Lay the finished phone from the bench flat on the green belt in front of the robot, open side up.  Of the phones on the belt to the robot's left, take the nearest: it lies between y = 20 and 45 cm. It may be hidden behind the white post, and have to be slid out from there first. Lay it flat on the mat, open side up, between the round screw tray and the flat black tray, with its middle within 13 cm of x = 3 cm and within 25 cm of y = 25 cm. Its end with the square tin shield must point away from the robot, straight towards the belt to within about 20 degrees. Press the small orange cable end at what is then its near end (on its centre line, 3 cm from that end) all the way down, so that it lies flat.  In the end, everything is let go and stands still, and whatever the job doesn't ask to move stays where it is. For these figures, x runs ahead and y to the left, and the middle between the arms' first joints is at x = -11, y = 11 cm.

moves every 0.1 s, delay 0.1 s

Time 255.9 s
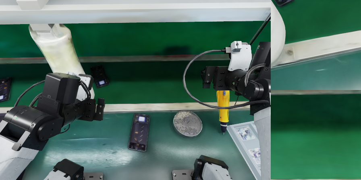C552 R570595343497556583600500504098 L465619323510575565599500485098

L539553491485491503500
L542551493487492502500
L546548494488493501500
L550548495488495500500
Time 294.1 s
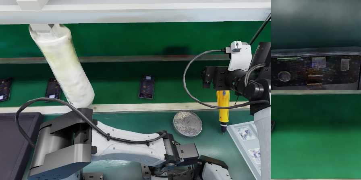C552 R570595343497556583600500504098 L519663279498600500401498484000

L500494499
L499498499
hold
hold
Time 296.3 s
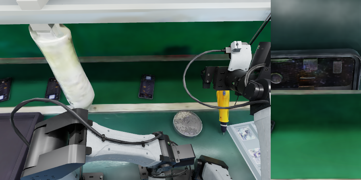C552 R570595343497556583600500504098 L517665279499600500401499484000

L502513501
L501514501
L501515501
L500517501
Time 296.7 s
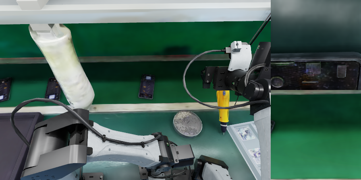C552 R570595343497556583600500504098 L517666279500600500401500484000

L500517501
L500518502
L500518502
L500519502
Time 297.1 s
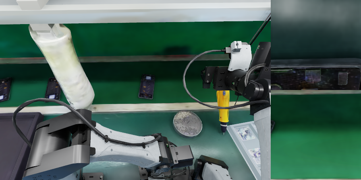C552 R570595343497556583600500504098 L517667278500600500401500484000

L500500500500500500500
L500500500
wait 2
L502503500
L502506500
L502506500
L502506500
L502506500
L502506500
L502505500
L502505500
L501505500
L500505500
L500500500
L500495500
L500482501
L501469502
L500457506500500499540
L497449510500500499540
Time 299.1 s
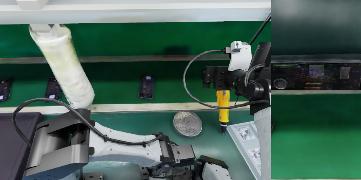C552 R570595343497556583600500504098 L519663279501600500401501484013

L492451511500500500540
L489457512500500502540
L488469509500500503540
L488476506500501503533
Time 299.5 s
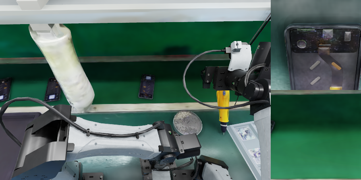C552 R570595343497556583600500504098 L519652282502600500401502484082

L490482504500501502517
L492484504500500500507
L495485504
L496485504
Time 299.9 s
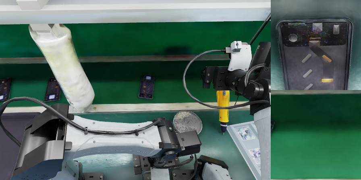C552 R570595343497556583600500504098 L518651282500600499401500484098

L496486503
L496486503
L498488502
L499492501
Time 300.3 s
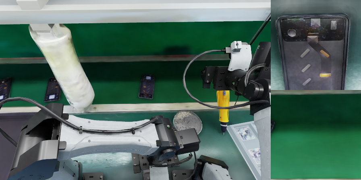C552 R570595343497556583600500504098 L517648283501600500401501484098

L499498500
hold
hold
hold
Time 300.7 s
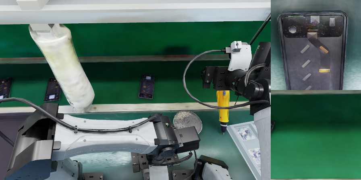C552 R570595343497556583600500504098 L517647283501600500401501484098

hold
hold
hold
hold
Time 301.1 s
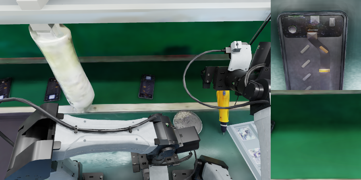C552 R570595343497556583600500504098 L517647283501600500401501484098

hold
hold
hold
hold
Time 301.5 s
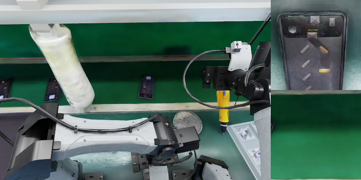C552 R570595343497556583600500504098 L517647283501600500401501484098

hold
hold
hold
hold
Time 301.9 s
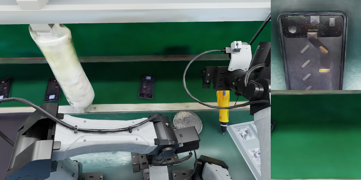C552 R570595343497556583600500504098 L517647283501600500401501484098

done
